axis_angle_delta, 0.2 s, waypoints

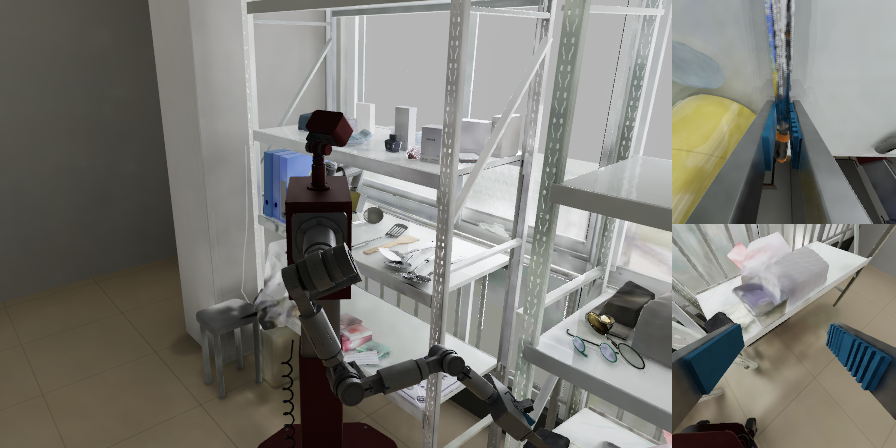R 516 -390 -106, 74 -3 -67, -3 -100 2, 74. L 91 777 26, -30 -22 -93, 60 -80 0, 10. Base. Head 50 46. Camera -24 -1387 825, 4 94 -34, 100 -4 0

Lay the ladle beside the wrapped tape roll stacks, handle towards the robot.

right position: 0.0 0.0 0.0
left position: 0.0 0.0 0.0; gripper: 2.6
base: 0.0 0.0 0.0
